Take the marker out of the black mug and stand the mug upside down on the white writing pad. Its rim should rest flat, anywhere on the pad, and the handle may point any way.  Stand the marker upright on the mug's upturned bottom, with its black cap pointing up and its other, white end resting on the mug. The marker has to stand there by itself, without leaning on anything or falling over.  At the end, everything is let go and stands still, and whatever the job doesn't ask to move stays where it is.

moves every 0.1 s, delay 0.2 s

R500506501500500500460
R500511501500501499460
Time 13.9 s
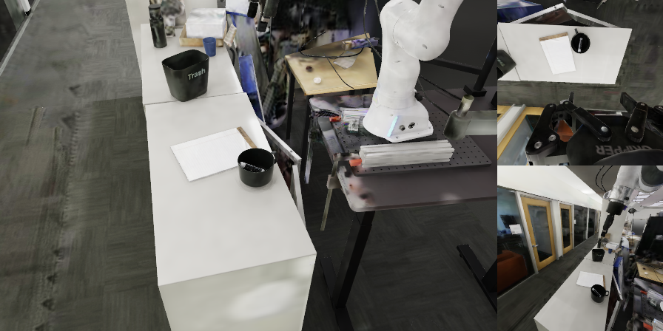C542 R503600491476597494525501403088e637533520

R499527503500502498460
R498541504500504497466
R497561507500506495475
R497576509501508494485
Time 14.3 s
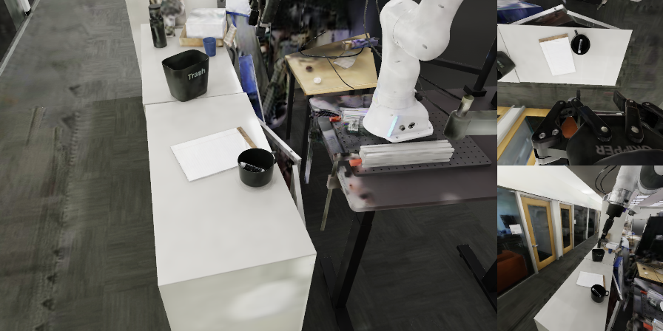C542 R503604491477597495525501403061e636532520

R497586511501509493494
R497591513501509493500
R496593514501509493500
R496593513502510493500
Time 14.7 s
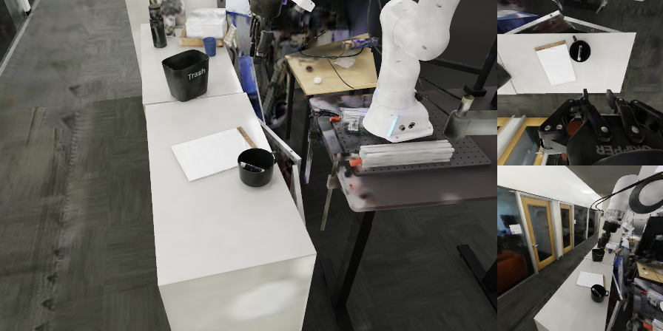C542 R503626493483598496520499402041e628531519

R495593513502510492500
R495593512502509492500
R494592512502509492500
R493592512502509492500
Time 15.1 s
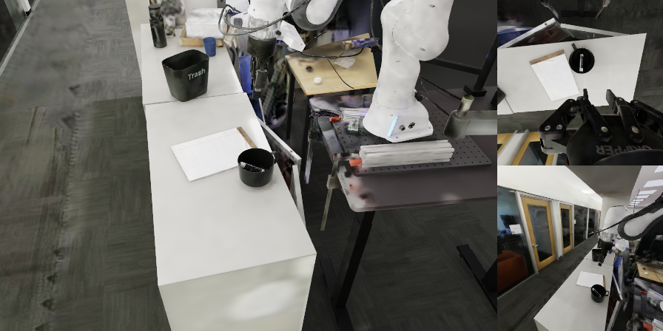C542 R504653496491600497511499401041e611530516

R493586510502508494500
R492581508501506495500
R490570506501504497500
R489561506501503498500
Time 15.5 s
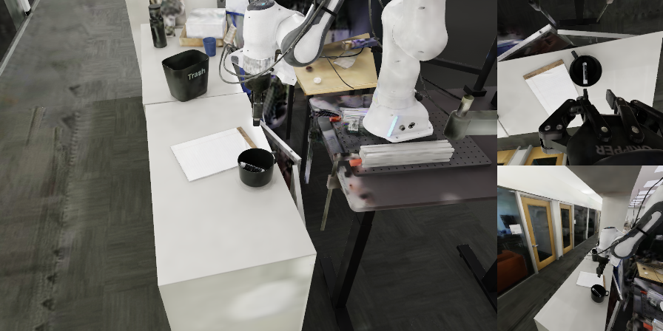C542 R505680499498600499504499400041e589533514

R489549506
R489540505
R490528503
R491520502
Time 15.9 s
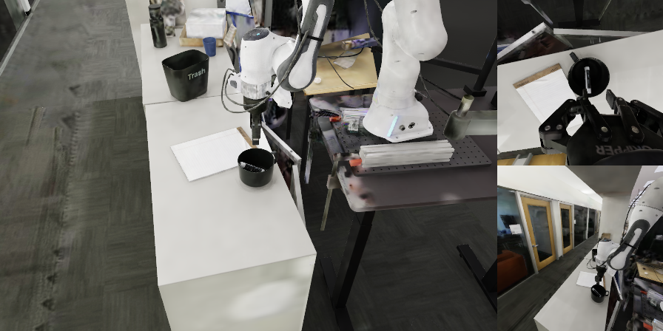C542 R504698500500600499502499400041e572540513

R492511502
R493505502
R493501502
R494499502
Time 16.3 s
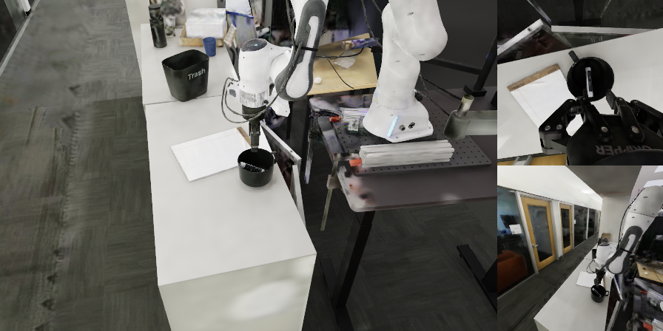C542 R503704501501600499501499400041e566544512

R495499502
R496500502
R498501501
hold
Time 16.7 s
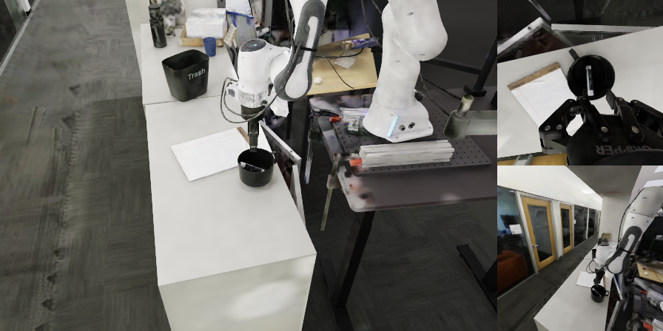C542 R502704501500600500501500400041e566545512

hold
hold
hold
hold
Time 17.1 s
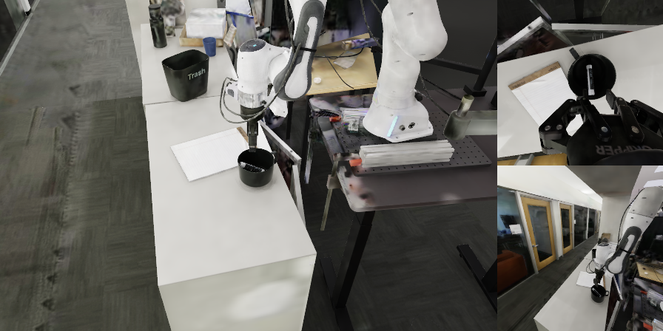C542 R502704501500600500500500400041e565545512

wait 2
R501505501500499500500
R502512501500497500500
R504528502500495500500
R505543502500492500500
R504552502500493500500
R502556502499494500500
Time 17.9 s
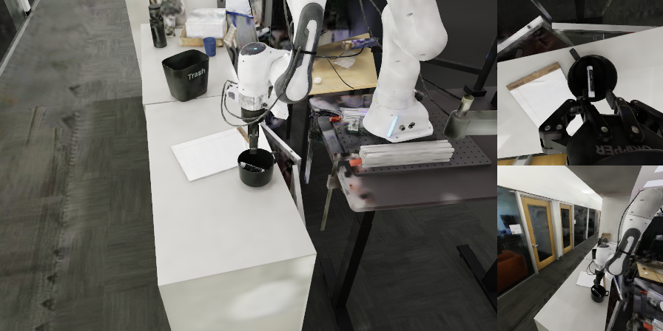C542 R503707501500600500502500400041e563547512

R498551501499496500500
R496543501499497500500
R495531501500497501500
R495520501500497501500
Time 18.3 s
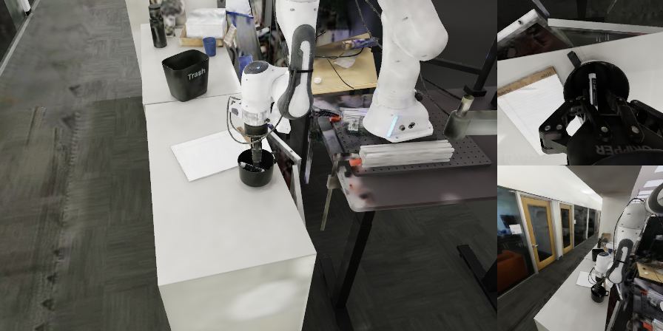C542 R505722502501600500505500400041e553556510

R495511500500497501500
R496504500
R497500500
R498499501
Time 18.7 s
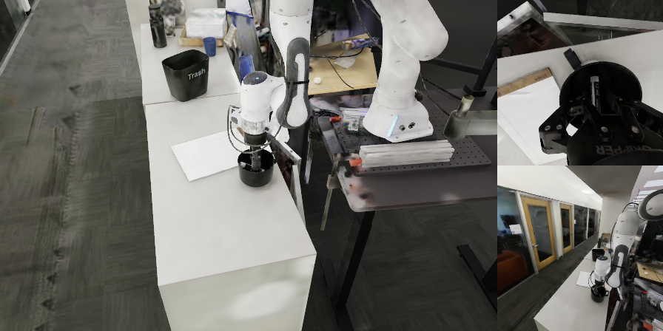C542 R504729502501600500506500400041e548563509

hold
hold
hold
hold
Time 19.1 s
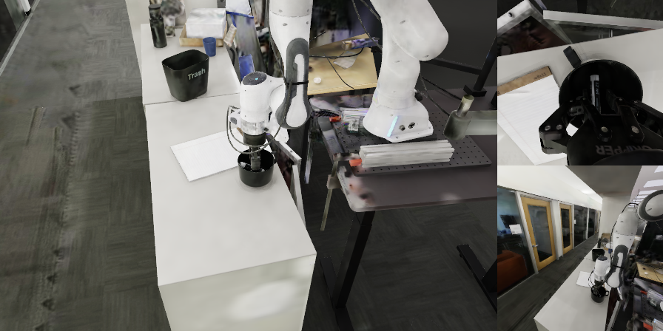C542 R504729502500600500506500400041e548563509

hold
hold
hold
hold
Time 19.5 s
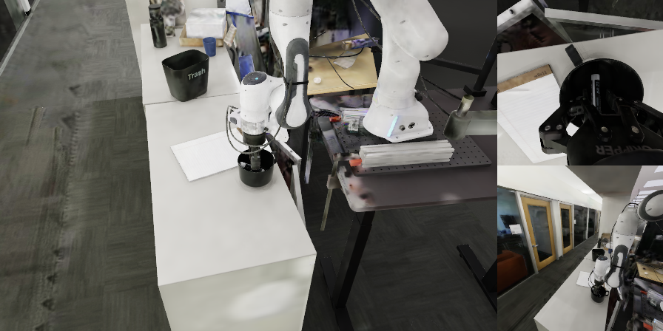C542 R503729502500600500508500400041e548563509

R501500500500501500460
R501500500500501500460
R501500500500501500461
R501500500500500500470
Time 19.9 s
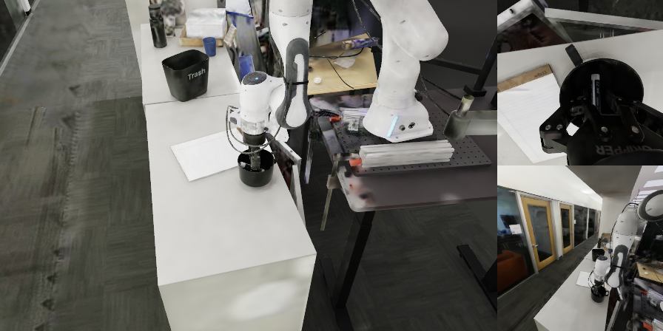C542 R503729502500600500508500400034e548563509

R501500500500500500480
R501500500500500500484
R501500500500500500484
R501500500500500500484
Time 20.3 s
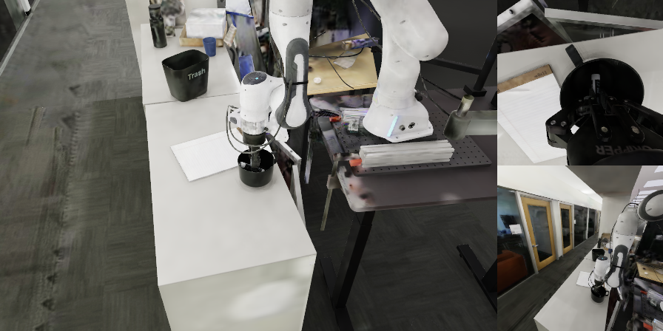C542 R503729502500600500508500400016e548563509

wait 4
R503494500
R505489500
R507478500
R508467501
R505449500
R503435500
R499424505501498498490
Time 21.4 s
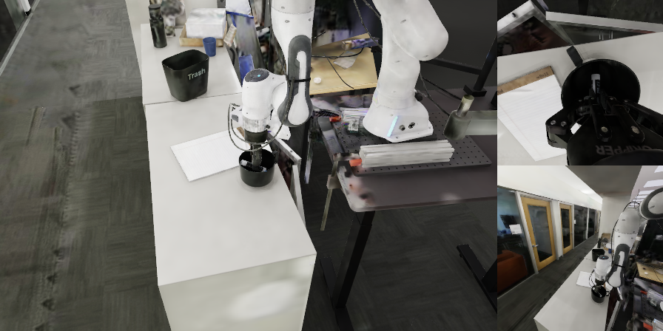C542 R504726502499600500508500400016e550559510

R496418509501496497490
R489438531503489494490
R483461552505482491490
R476486571507476488490
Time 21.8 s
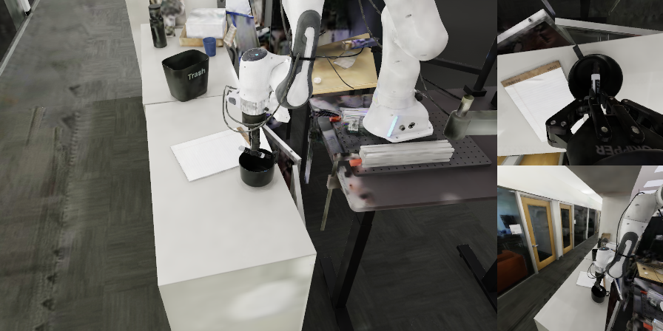C542 R502708503500600501511501401016e561548512

R468505582509472487490
R462516586510470486490
R459524585510470486490
R457529584510470486490
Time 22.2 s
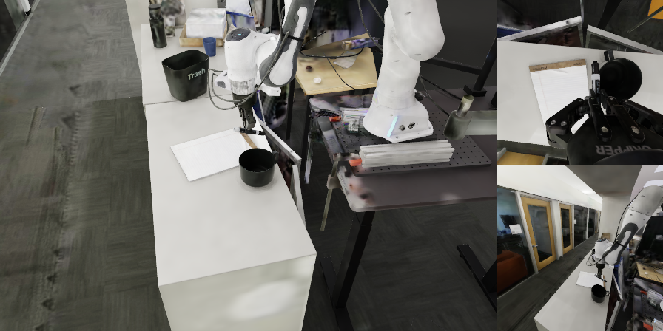C542 R497701521509599508534505406016e564546518

R456531583510470486490
R455533584510470486490
R455534584511470486490
R455535585511470486490
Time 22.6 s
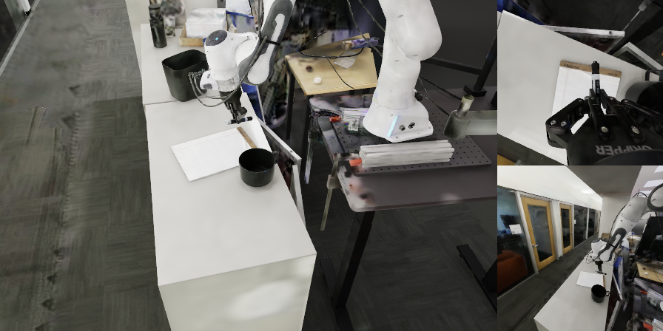C542 R488707545516596521561507421016e554555523

R455536585511470486490
R457538578510474488490
R460540572509477490490
R467543557507484493490
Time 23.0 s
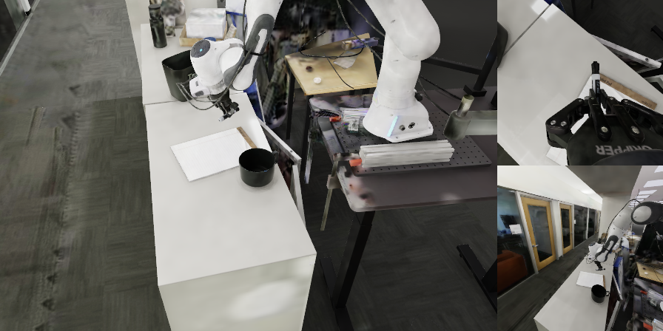C542 R478717567520592535583503444016e544569528

R473546545506490495490
R478543533504495497490
R481538526504497499490
R484528521503499499490
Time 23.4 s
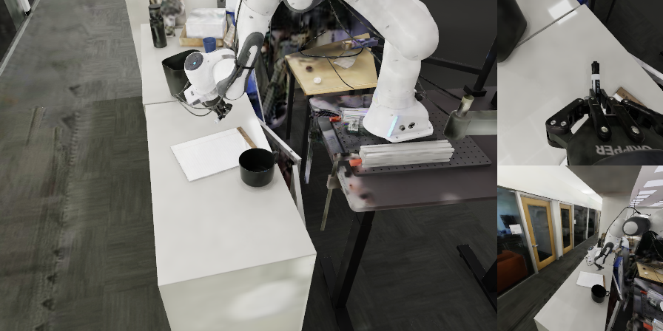C542 R472729581520588542591499458016e537584532

R486519518
R488509516
R490503513
R493502511
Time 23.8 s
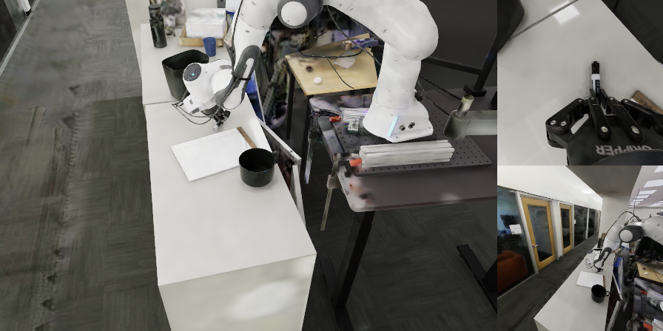C542 R469738585520588543592499460016e535594533

R495502510
R495502510
R496502509
R497502505
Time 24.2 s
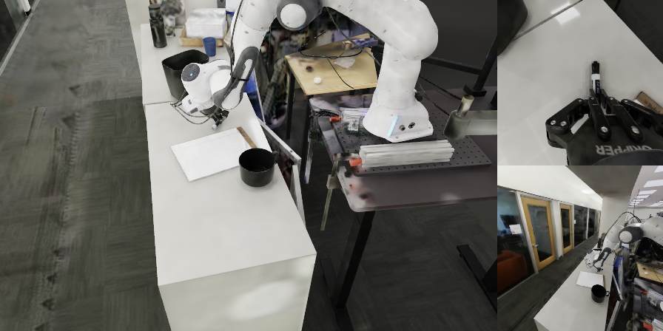C542 R468738586520587544592499460016e535596534

R498502502
R499502499
R500502498
R500502498
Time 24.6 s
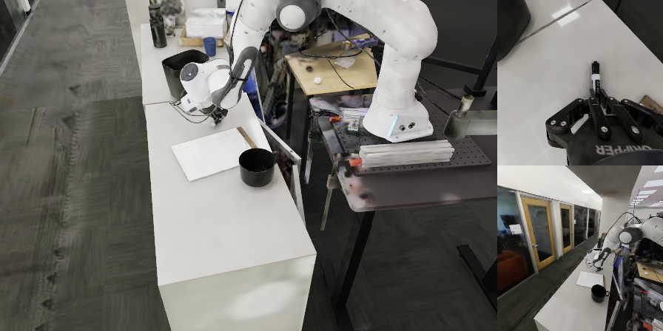C542 R467738588521587545591499460016e535597535

R500502498
R500502498
R500501498
R500500498
R500500498500500501522
R500500498500500501522
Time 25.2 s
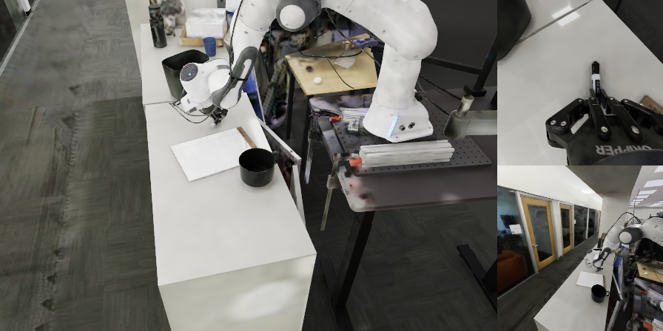C542 R467738588521587545592499460016e535597535

R500500498500500501522
R500499500500500501514
R498496501500500501505
R498496502
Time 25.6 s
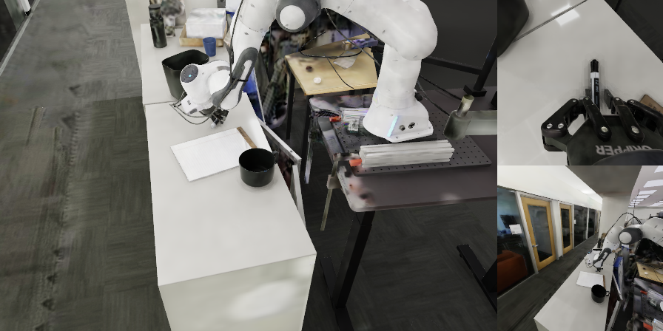C542 R467739587521587545592499460035e535598535

R499496502
R499496501
R500497501
R501497500
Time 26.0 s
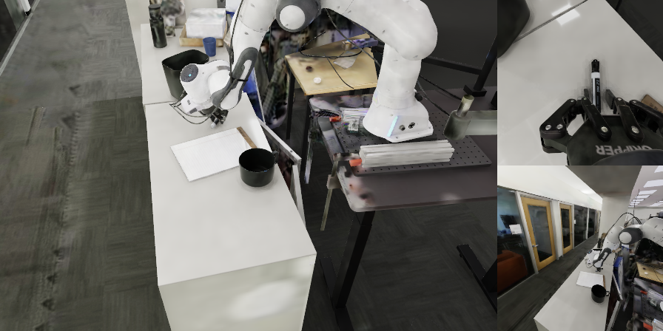C542 R467739588520587545592499460038e535598535

R501497500
R501497500
R501492500501501500515
R502488500501501500515
R503472499500501500513
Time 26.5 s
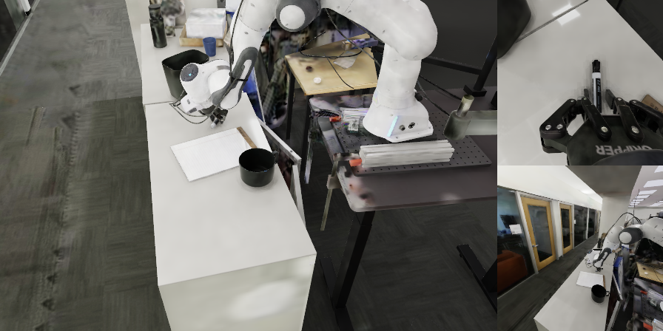C542 R466738588520587545592500460039e535597535

R505458499500500500505
R511441494499502500500
R516428489497504500500
R525420481495506501500
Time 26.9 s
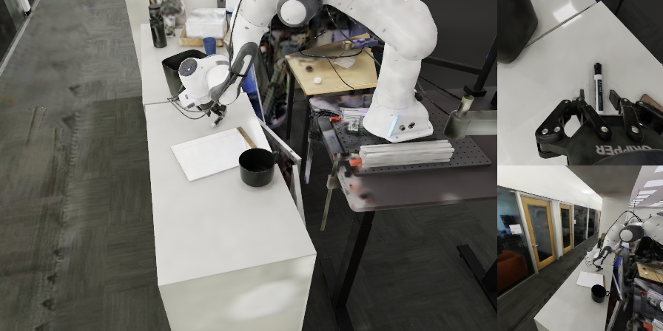C542 R464732588518588545591502460054e536592535

R531417472493508502500
R541428459491510502500
R549439450490511503500
R559460439489512503500
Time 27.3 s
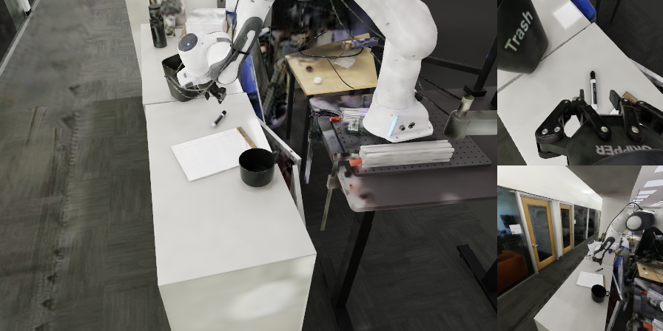C542 R465710586516589542589505456054e542575534

R566476431489512504500
R569489425489512505500
R570495423489512505500
R570497422490512506500
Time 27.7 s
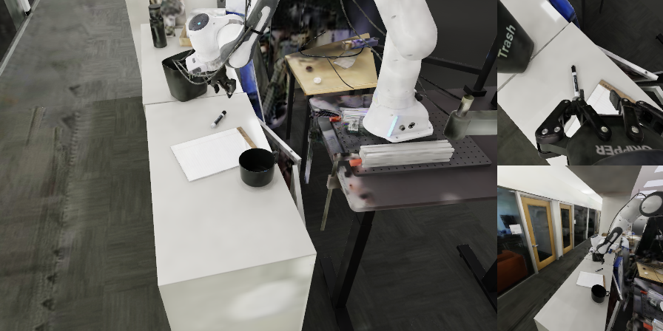C542 R477698571516593533584505446054e553557531

R568495422490512506500
R567494423490512506500
R567493425491512506500
R565493428491512507500
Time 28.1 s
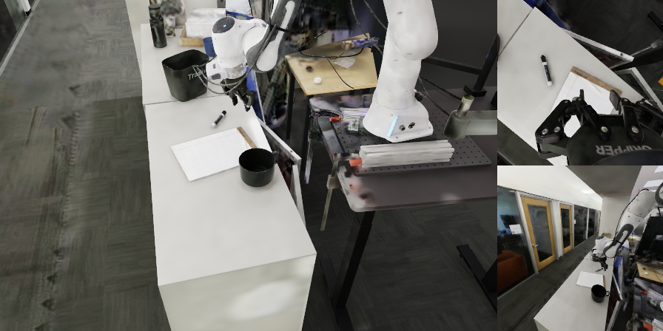C542 R495699549513597523578504437054e563547527

R564494429491512507500
R555504440491512507500
R547515451492513506500
R534530467492513506500
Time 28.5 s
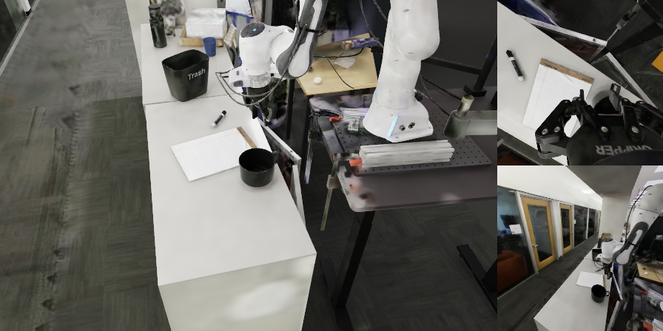C542 R512699527508599512571503429054e572541522

R524542477492512505500
R514549487494510504500
R508554493495508503500
R504553498498506501500
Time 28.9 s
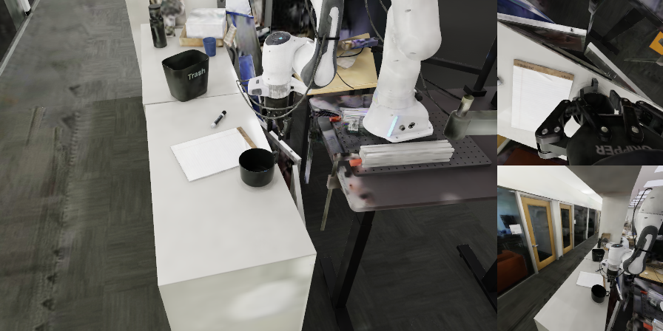C542 R522706516502600503563502422054e571541520

R501550500499504500500
R497543502
R494537503
R493529504
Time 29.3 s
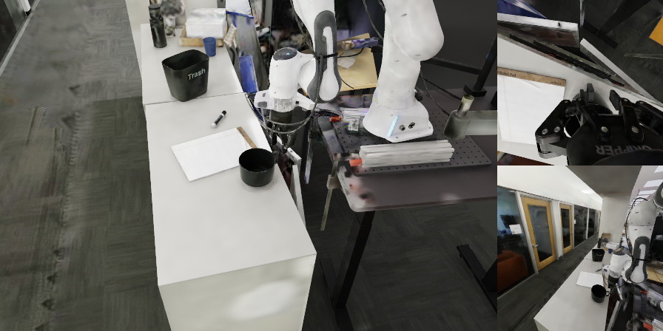C542 R525718514500600499559499419054e559550519

R494522505
R494515505
R495510505
R496507505
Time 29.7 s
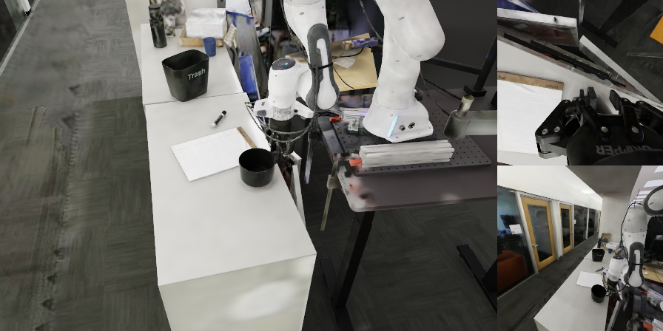C542 R525725513500600498559498419054e552557518

R497506505
R497505505
R498505504
R498504502
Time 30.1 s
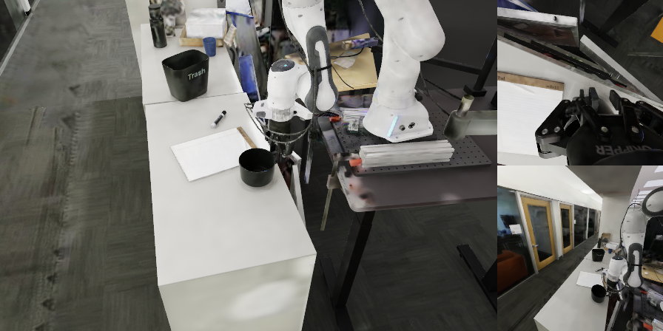C542 R524726514500600499558499419054e551558517

R499503502
hold
hold
hold
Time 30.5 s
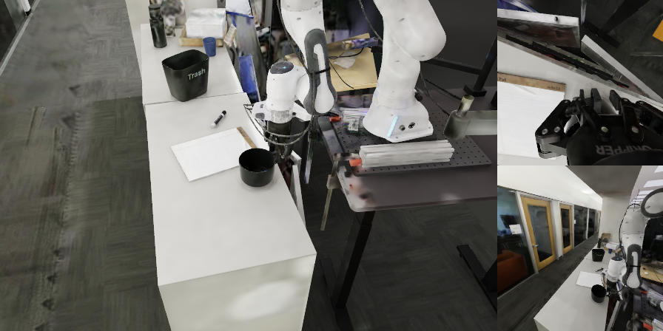C542 R523728515500600500557500418054e550559516

hold
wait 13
R499498501500498500470
R498499502500496500470
R494499506499490501472
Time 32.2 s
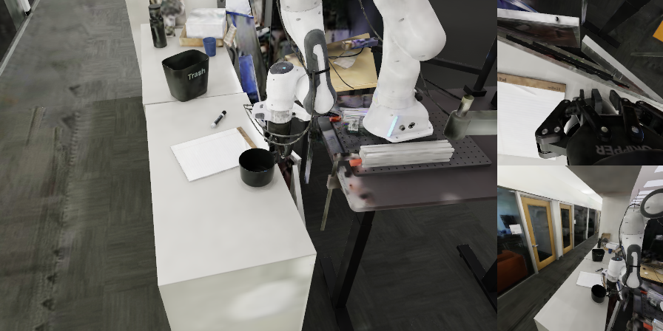C542 R523728515500600500558500418053e550560516

R490499510498484502482
R484499515497477503491
R480500518496473503500
R477502517493470505500
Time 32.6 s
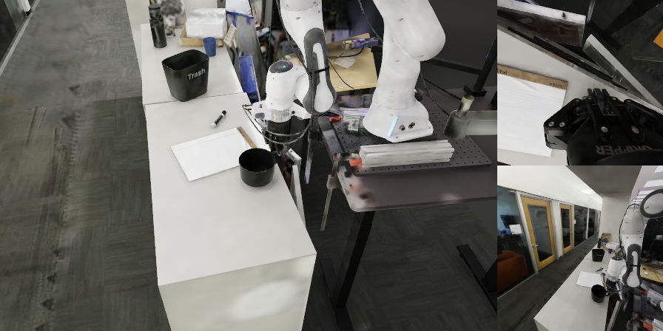C542 R522727516499600499566500425024e550560519

R476503515491469505500
R476506513487470506500
R476509511485471506500
R478511507482475506500
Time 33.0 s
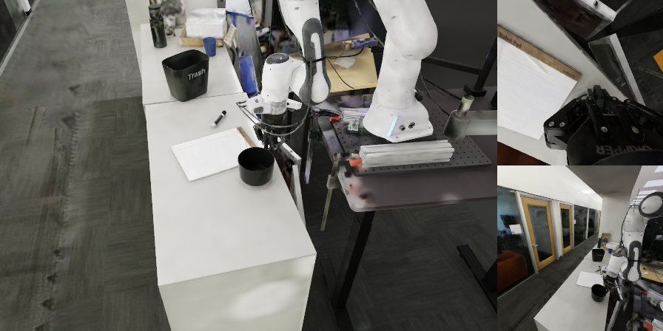C542 R516726521495600491585500448024e552560534

R481511504484482505500
R480511499481484506500
R481511493477484506500
R479510489472484507500
